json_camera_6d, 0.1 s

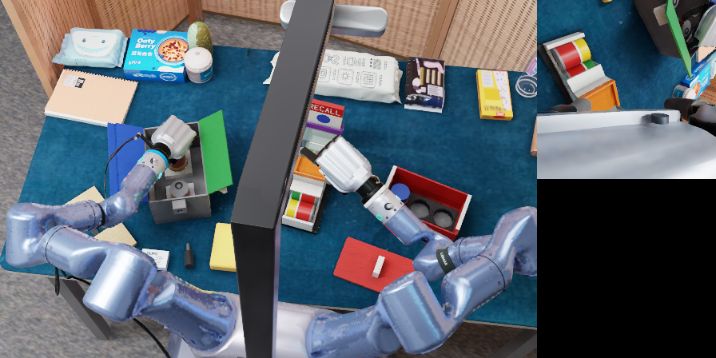R 102 -26 1408, -50 8 86, -68 -66 -33, 71, tips -23 61 137, -29 150 136, -29 83 76, -47 87 73, -63 88 64. L -226 -58 1630, 0 47 88, 54 -74 40, 46, tips 33 76 136, 38 140 134, 36 85 76, 53 87 71, 71 91 66. Camera 1463, 0 -48 -87
{"right": {"position": [0.102, -0.026, 1.408], "rotation": [-0.543, 0.746, -0.385, -0.676, -0.661, -0.327], "gripper": 0.071, "thumb": [-0.023, 0.061, 0.137], "index": [-0.029, 0.150, 0.136], "middle": [-0.029, 0.083, 0.076], "ring": [-0.047, 0.087, 0.073], "little": [-0.063, 0.088, 0.064]}, "left": {"position": [-0.226, -0.058, 1.630], "rotation": [-0.842, -0.477, 0.250, 0.539, -0.744, 0.396], "gripper": 0.046, "thumb": [0.033, 0.076, 0.136], "index": [0.038, 0.140, 0.134], "middle": [0.036, 0.085, 0.076], "ring": [0.053, 0.087, 0.071], "little": [0.071, 0.091, 0.066]}}

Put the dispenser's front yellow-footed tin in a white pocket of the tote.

{"right": {"position": [0.102, -0.026, 1.408], "rotation": [-0.542, 0.746, -0.386, -0.676, -0.660, -0.328], "gripper": 0.077, "thumb": [-0.023, 0.061, 0.137], "index": [-0.029, 0.150, 0.136], "middle": [-0.029, 0.083, 0.076], "ring": [-0.047, 0.087, 0.073], "little": [-0.063, 0.088, 0.064]}, "left": {"position": [-0.226, -0.056, 1.631], "rotation": [-0.842, -0.475, 0.255, 0.539, -0.740, 0.403], "gripper": 0.020, "thumb": [0.033, 0.076, 0.136], "index": [0.038, 0.140, 0.133], "middle": [0.036, 0.085, 0.076], "ring": [0.053, 0.087, 0.071], "little": [0.071, 0.091, 0.066]}}
